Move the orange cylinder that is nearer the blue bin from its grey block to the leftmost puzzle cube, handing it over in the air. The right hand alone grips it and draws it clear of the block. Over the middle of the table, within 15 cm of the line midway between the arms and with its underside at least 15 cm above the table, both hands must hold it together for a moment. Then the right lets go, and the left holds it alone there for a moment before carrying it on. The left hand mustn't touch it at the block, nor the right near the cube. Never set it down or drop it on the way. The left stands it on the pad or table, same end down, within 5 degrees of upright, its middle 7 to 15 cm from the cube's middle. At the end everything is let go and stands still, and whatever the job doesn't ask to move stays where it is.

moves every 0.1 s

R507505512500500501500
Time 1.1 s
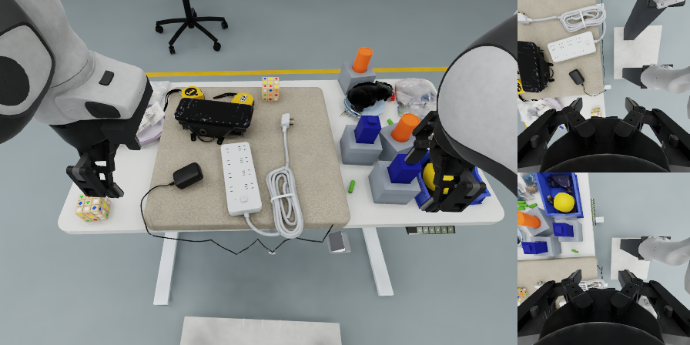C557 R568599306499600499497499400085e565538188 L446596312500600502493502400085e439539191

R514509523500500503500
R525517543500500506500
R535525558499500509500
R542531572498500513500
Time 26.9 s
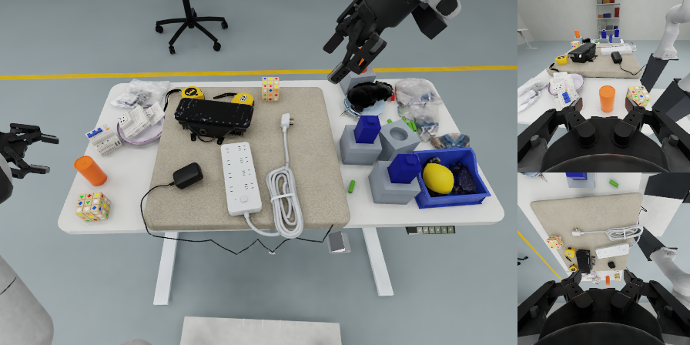C557 R534581361451587502496500400085e566531240 L370643356586550512512503401085e400566283

L503493492495502500500
L503497492495502500500
L504497492496502499500
L504497492496501499500
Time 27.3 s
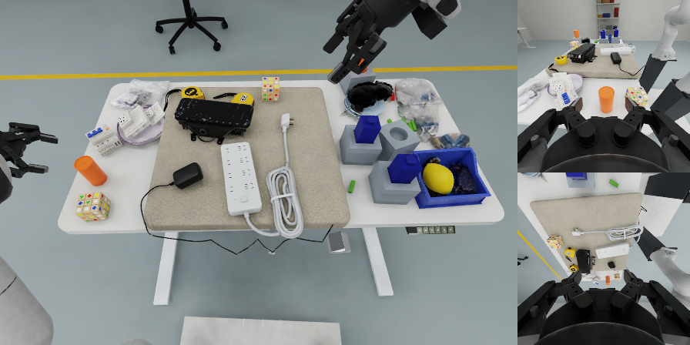C557 R534581361451587502496500400085e566531240 L370642355586550510511502401085e400565282

L503497494497501500500
L501498496
L501498498
L501498499
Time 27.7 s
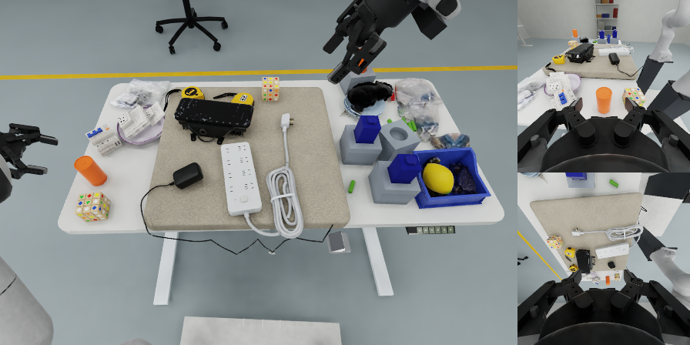C557 R534581361451587502496500400085e566531240 L370642354586550509510500401085e400565282

hold
hold
hold
hold
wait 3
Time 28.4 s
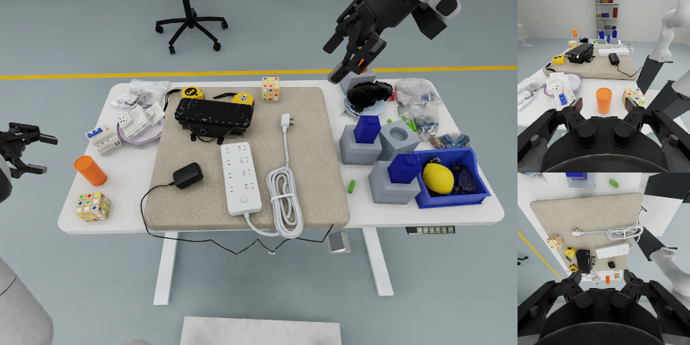C557 R534581361451587502496500400085e566531240 L370642354586550508510500400085e400565282

hold
hold
hold
hold
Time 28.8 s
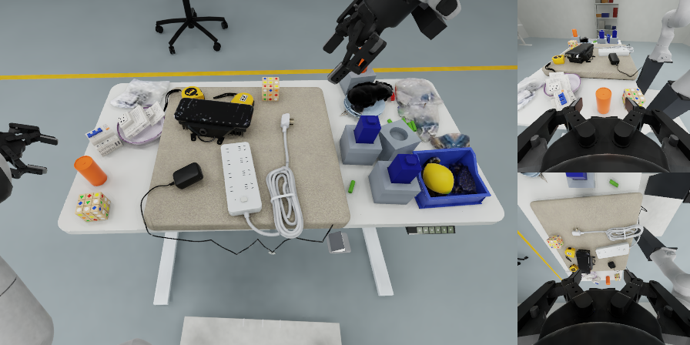C557 R534581361451587502496500400085e566531240 L370642354586550508510499401085e400565282

hold
hold
hold
hold
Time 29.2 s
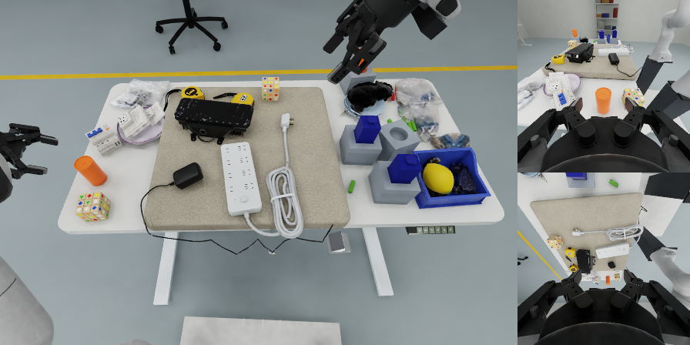C557 R534581361451587502496500400085e566531240 L370642354586550508510499401085e400565282

done
